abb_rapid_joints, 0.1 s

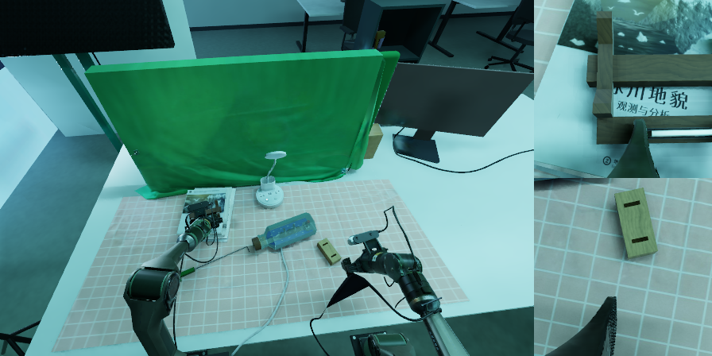R joints -3 59 -42 8 53 -18, 230 -282 160, 41 8 -91, 19 -98 0, 99. L joints -13 108 -68 46 20 -60, 479 264 70, 62 12 -77, 20 -98 0, 58. Camera -42 31 916, 66 -4 -75, -8 -100 -2
T_ROB_R: MoveAbsJ [-2.7,58.7,-41.7,8.1,53.3,-17.9], vmax, fine, tool0;
T_ROB_R: g_MoveTo 98.9;
T_ROB_L: MoveAbsJ [-13.5,108.4,-67.8,45.5,20.2,-59.6], vmax, fine, tool0;
T_ROB_L: g_MoveTo 57.8;

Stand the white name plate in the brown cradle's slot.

T_ROB_R: g_MoveTo 99.8;
T_ROB_L: MoveAbsJ [-13.5,108.4,-67.8,45.3,20.2,-59.4], vmax, fine, tool0;
T_ROB_L: g_MoveTo 43.7;
